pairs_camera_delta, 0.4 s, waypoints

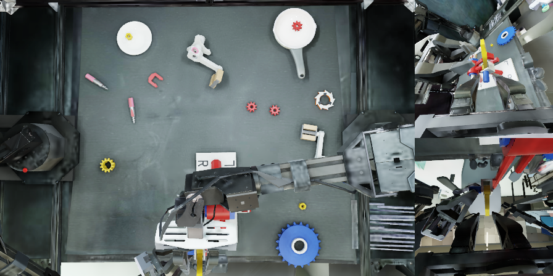R -22 268 593, 0 83 56, 100 2 -2, 29. L -45 257 654, 85 -37 38, 3 75 66, 31. Camera 832, -1 -6 -100

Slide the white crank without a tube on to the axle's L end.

R: position x=+5 y=-23 z=-15 rotation rx=+0.2 ry=+0.0 rz=-0.6 grip=+1 | L: position x=-19 y=+6 z=-12 rotation rx=-0.5 ry=+0.3 rz=-0.6 grip=+1
